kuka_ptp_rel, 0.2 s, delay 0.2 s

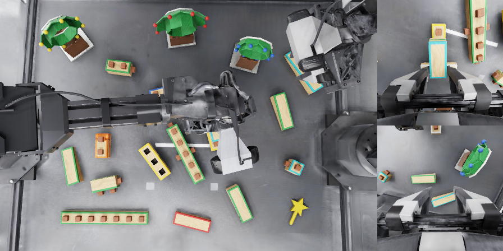R joints -46 -19 31 13 71 -65, 169 -235 187, -8 24 -97, 96 28 -1, 40. L joints 7 41 -35 0 83 81, 65 -75 89, 0 -1 -100, -27 96 -1, 31. Camera -7 -11 712, 9 -1 -100, 2 -100 1

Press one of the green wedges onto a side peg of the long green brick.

R: PTP_REL {A1 -1.30, A2 -0.66, A3 2.60, A4 0.30, A5 -1.57, A6 -1.79}
R: GRIP(40.6)
L: PTP_REL {A1 -0.04, A2 -0.04, A3 -0.03, A4 0.00, A5 0.03, A6 -0.06}
L: GRIP(0.0)
